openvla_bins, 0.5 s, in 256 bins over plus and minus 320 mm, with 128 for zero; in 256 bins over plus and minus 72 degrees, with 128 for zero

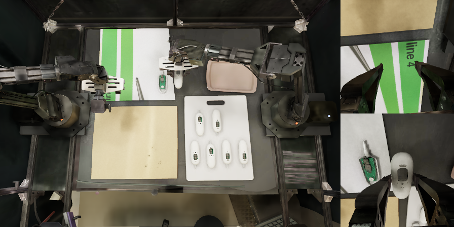R 34 -163 980, 2 24 97, 100 -2 -1, 37. L -240 -89 937, 1 23 97, -100 0 1, 56. Camera 986, 0 -22 -98

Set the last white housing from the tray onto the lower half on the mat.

126 128 128 128 128 128 120 128 128 128 128 128 128 219
